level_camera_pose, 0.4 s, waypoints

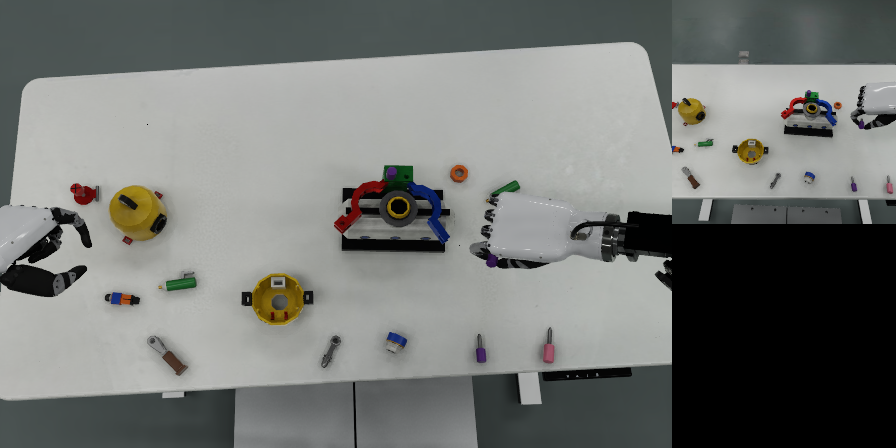R 210 784 194, -27 91 -31, -92 -15 37, 13, tips -41 131 185, -46 166 205, -49 122 151, -69 128 142, -89 134 133. L -320 740 190, 65 76 -1, 11 -9 99, 23, tips 37 99 198, 41 158 210, 44 111 155, 65 115 148, 87 119 142. Camera 959, 0 95 30, 100 0 0
R552696299473591469408485537013t500500500i500500500m500500500r500500500l500500500 L420685297565576499511491599023t500500500i500500500m500500500r500500500l500500500

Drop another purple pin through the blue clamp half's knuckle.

R549690303459584465415479549000 L420685297565576499511491599025t500501500
